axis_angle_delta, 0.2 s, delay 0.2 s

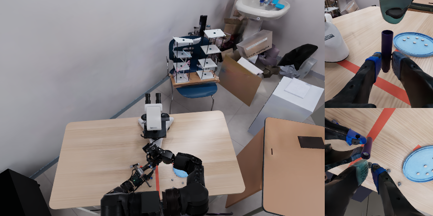R 266 -3 130, 0 0 -100, 55 -84 0, 8. L 263 11 79, 54 -84 0, -84 -54 0, 13. Camera -114 -37 1285, 56 -3 -83, -9 -100 -2

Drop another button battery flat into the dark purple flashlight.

right position: 0.2 0.8 -0.4; rotation: 0.29 -0.96 0.05 0.3; gripper: 0.3
left gripper: 0.0
